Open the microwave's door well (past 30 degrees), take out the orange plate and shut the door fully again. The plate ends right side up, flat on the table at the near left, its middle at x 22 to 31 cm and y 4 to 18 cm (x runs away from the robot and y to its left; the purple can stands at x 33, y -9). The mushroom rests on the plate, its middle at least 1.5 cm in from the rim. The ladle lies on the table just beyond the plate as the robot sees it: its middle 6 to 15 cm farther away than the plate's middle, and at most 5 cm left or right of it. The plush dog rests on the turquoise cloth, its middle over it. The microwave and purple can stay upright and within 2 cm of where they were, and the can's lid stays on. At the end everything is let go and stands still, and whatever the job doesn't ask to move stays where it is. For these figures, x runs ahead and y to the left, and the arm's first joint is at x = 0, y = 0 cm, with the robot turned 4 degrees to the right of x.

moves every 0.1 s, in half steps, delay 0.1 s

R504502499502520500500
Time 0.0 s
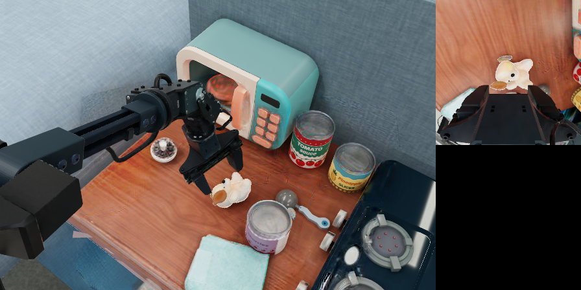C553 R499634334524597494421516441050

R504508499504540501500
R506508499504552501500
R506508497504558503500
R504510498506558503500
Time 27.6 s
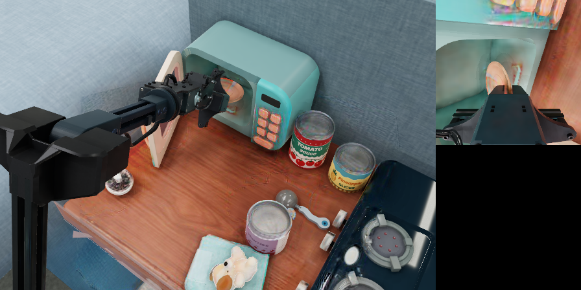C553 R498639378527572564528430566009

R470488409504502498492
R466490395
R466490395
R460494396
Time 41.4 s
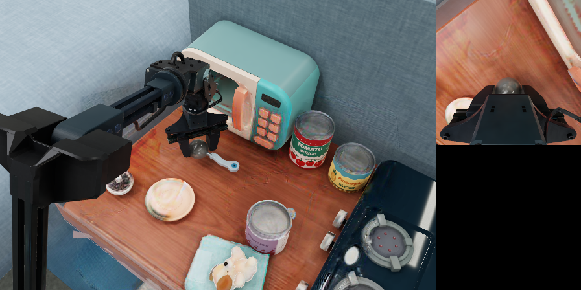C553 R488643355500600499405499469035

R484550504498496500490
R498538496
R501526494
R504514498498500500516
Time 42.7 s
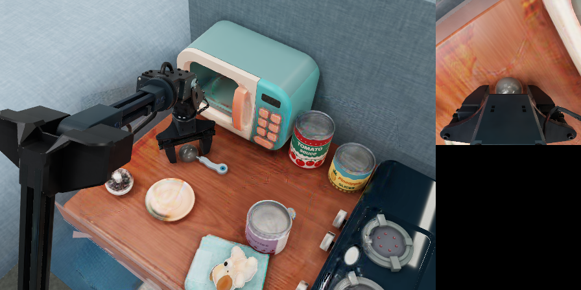C553 R485651357500600499406499467049

hold
hold
R502460504504500498500
R502422504
R483416490502500500486
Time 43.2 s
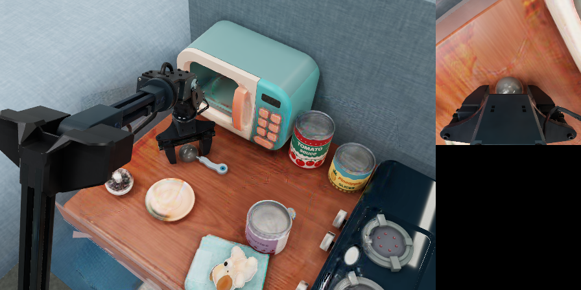C553 R485649357499600497406498467049

R465410482504500498486
R439444465504498498492
R416478454
R403492450
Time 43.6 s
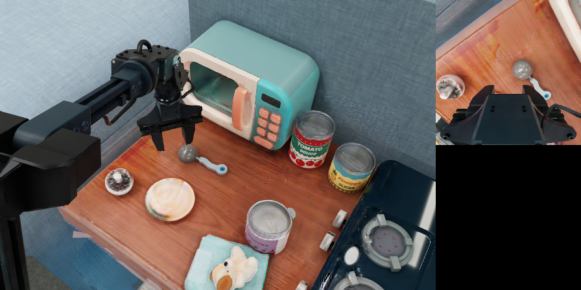C553 R477637351500600498405499469036

R403492450504494499500
R416502458504494499500
R427512465504494499500
R457534479500496500500
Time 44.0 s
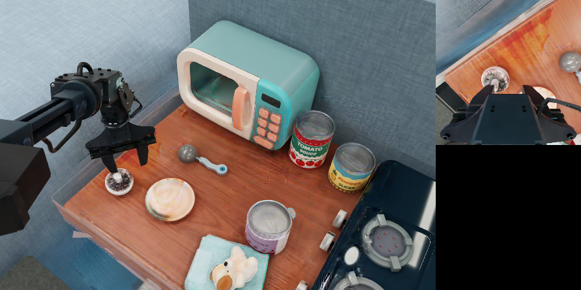C553 R461638342500600498405499468036

R482550488
R495538495
R497522494
R500508498
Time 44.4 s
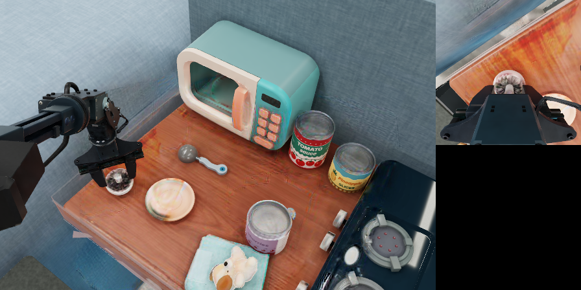C553 R457644341500600500406500467036

R500504498
hold
hold
hold
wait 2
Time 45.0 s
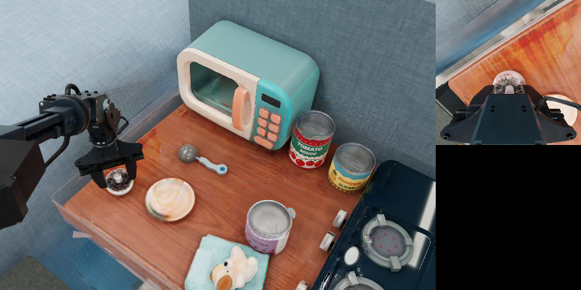C553 R457644341500600500406500467036

R500500500498500500464
R500500500498500500464
R500500500500500500479
R500500500500500500489
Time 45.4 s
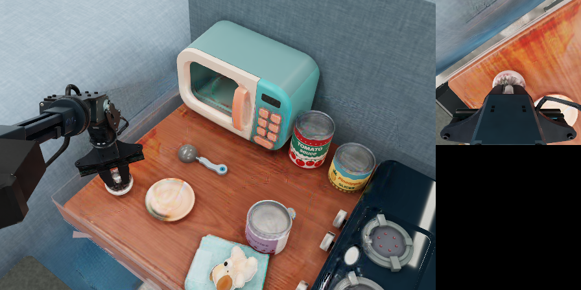C553 R457644340500600499406500467012

R500498502500500500489
R498500500500500500489
R506462501
R510422503504500499490
R509442505
R505470509508498499490
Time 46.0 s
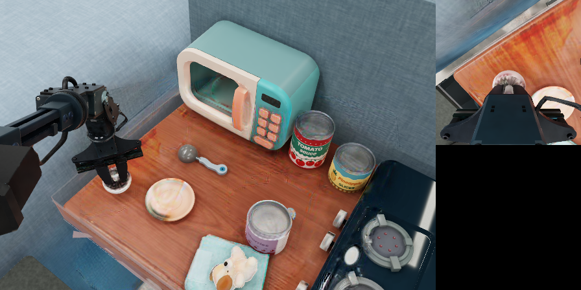C553 R457639340500600498406499467012

R504492503
R502496502
R502494502
R502494502
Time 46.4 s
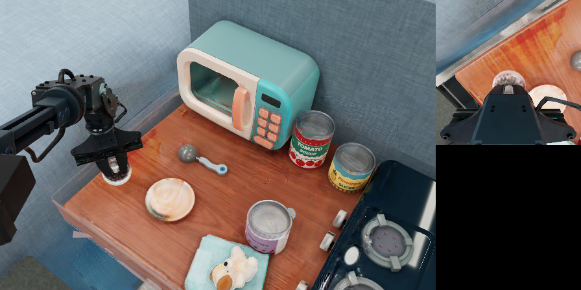C553 R458637340500600500406500466012

R502498502
hold
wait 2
R523502491
R546504482
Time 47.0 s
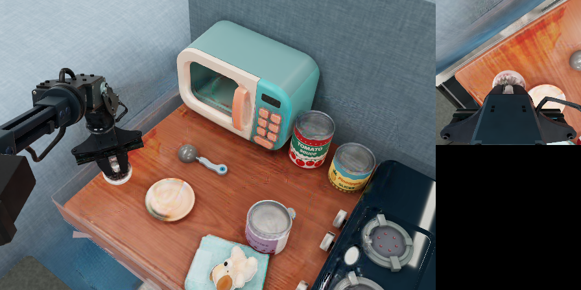C553 R459636340500600500406500465012

R571504473
R583500469502506502490
R575512470498508502490
R565524473496508502490
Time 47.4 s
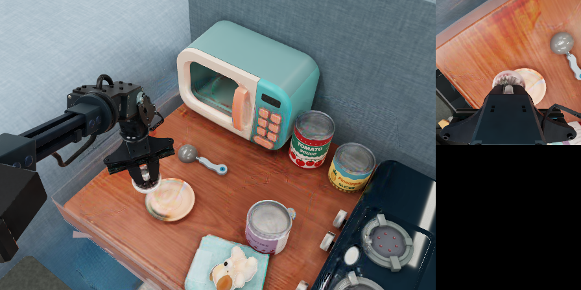C553 R472637336501600499407500464012

R534532484
R513536490
R499528496
R496518499
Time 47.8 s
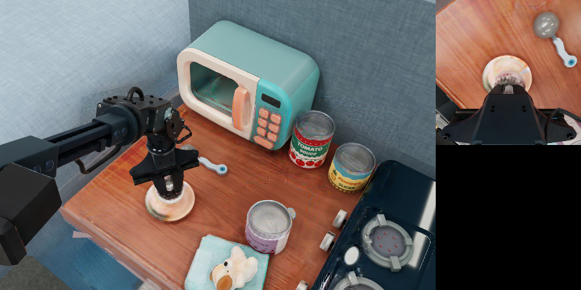C553 R479640333501600499406500466012

R498510498500502502524
R496508497500502502524
R496506497500500502518
R496506499
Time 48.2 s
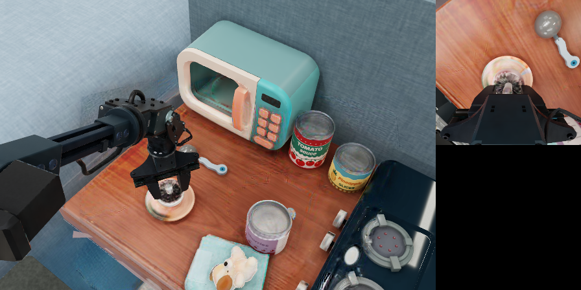C553 R479641333501600499406500466033

R496506499
R496504499
R498504500
hold
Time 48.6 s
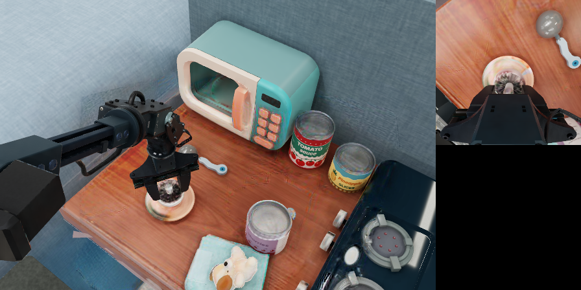C553 R479642333500600499406500466034

hold
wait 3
R498462502502500498500
R501424504504502498500
R482404498502502498515
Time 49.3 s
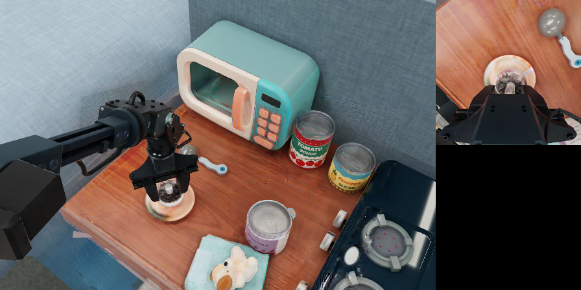C553 R478640332499600497406498466034

R466388498507500495515
R465420496506498497509
R478450501506498497500
R490476501
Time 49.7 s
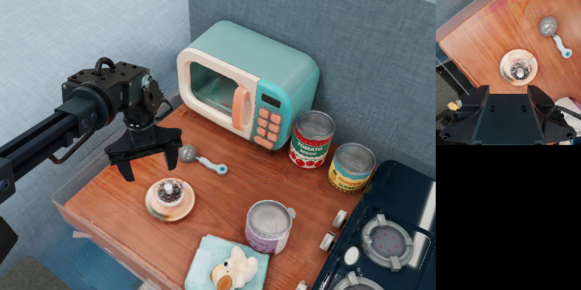C553 R473624331500600499405499468049

R494486503
R498490502
R500490500
R500490500
R498492500
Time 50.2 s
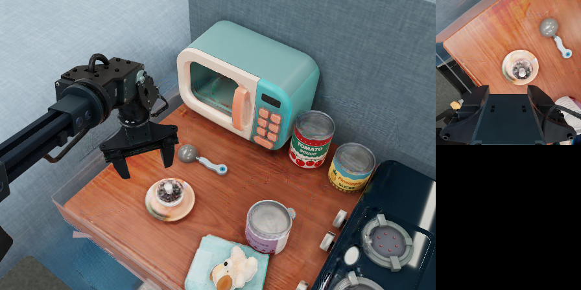C553 R472623331500600499405500467049

R498494500
R500496500
hold
hold
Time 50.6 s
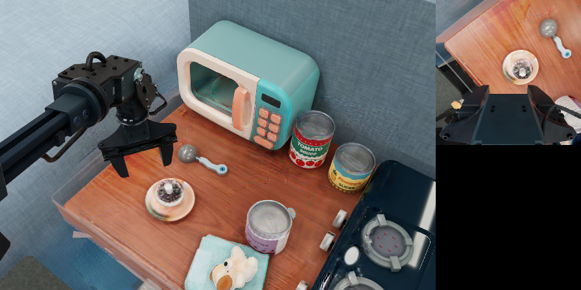C553 R472622331500600500405500468049

hold
hold
hold
hold
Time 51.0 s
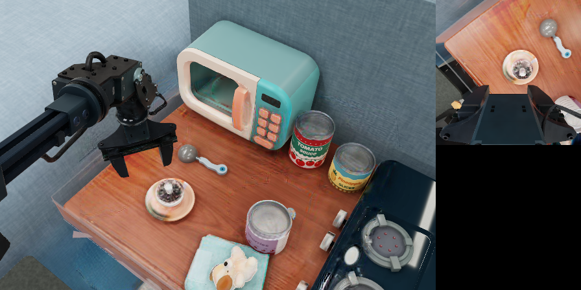C553 R472622331500600500405500468049

hold
hold
hold
hold
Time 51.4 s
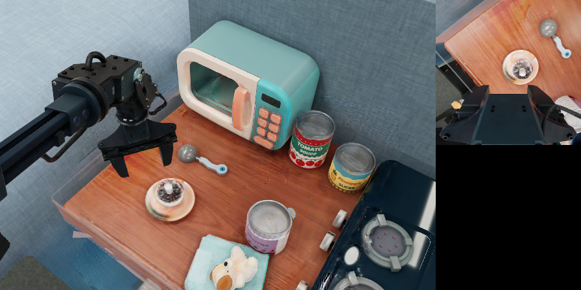C553 R472622331500600500405500468049

hold
hold
hold
